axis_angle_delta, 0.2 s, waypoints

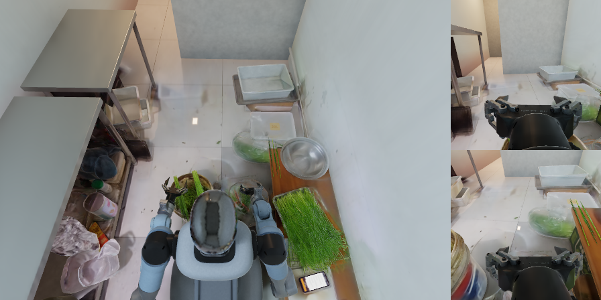R 445 -201 427, 76 12 -64, 13 -99 -3, 104. L 415 234 577, 95 -15 -27, -15 -99 0, 104. Camera -124 -21 1841, 50 -2 -86, 0 -100 2

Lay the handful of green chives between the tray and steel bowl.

right position: 2.8 4.7 1.2; rotation: -0.03 0.89 0.45 8.5
left position: -0.9 2.8 0.1; rotation: 0.95 0.25 -0.19 0.8
